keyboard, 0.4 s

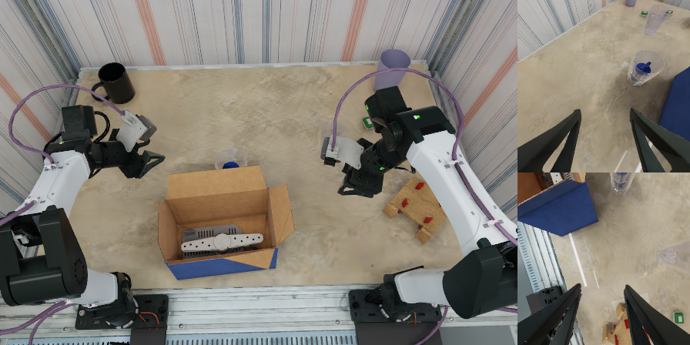R 180 735 397, -38 92 8, 27 3 96, 52. L -258 780 506, 58 65 50, 66 -1 -75, 60. Camera 936, -1 87 50, 100 1 0

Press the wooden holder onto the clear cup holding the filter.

R> d43 f19 s5 e8 j2 x1
